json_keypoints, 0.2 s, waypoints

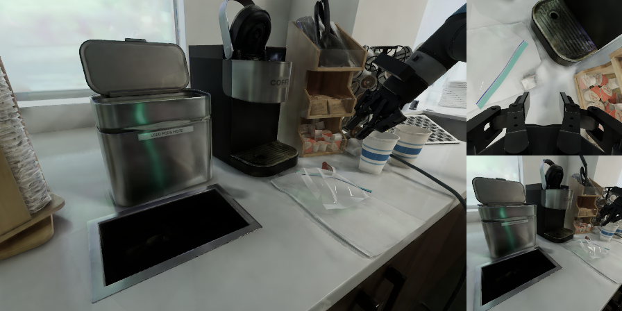R 558 -124 138, 43 33 -84, 86 -44 26, 39. Camera 261 453 307, 76 -50 -41, -54 -84 2
{"arm": {"points": [506.7, -163.5, 238.9, 532.5, -110.5, 130.3, 583.2, -136.6, 145.7]}}

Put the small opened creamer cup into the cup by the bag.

{"arm": {"points": [553.8, -132.1, 229.8, 539.4, -97.8, 112.0, 597.6, -105.9, 117.3]}}
